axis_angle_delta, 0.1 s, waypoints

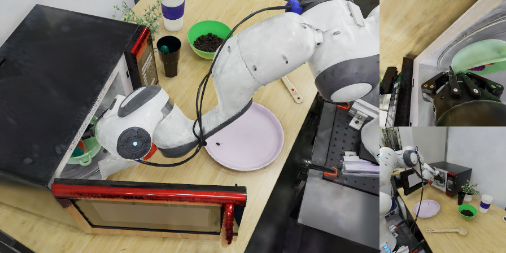R 780 274 93, 61 -39 -69, 63 76 14, 9. Camera 339 714 972, 19 -50 -84, -94 -35 0

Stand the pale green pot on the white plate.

position: 0.1 0.0 0.1; rotation: -0.14 -0.75 -0.65 0.3; gripper: 0.0
